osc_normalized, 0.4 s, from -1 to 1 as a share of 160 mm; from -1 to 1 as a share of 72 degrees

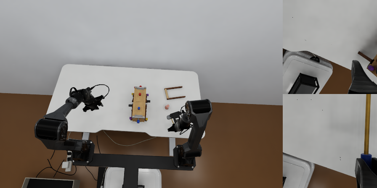R 192 -276 83, 21 3 -98, 35 -93 4, 11. L 261 234 232, 18 -28 -94, 53 -78 33, 27. Camera -146 -27 1200, 47 0 -89, 5 -100 2

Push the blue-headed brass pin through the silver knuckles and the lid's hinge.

[0.067, 0.241, 0.238, -0.007, 0.013, 0.406, 1.00, -0.036, -0.553, 0.262, -0.196, -0.133, -0.317, 0.45]
